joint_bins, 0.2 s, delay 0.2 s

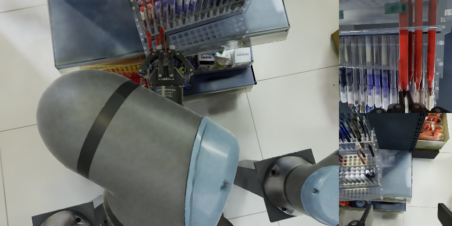R joints -72 -54 -112 -76 81 15, 381 -359 948, 47 0 -88, 3 -100 2, 88. L joints -131 -138 -133 91 118 -180, 409 -55 698, 98 -22 -1, 22 98 1, 6. Camera 157 -3 1292, 14 -4 -99, -23 -97 0

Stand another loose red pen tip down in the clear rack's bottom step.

128 128 128 128 128 128 255 128 128 128 128 128 128 6
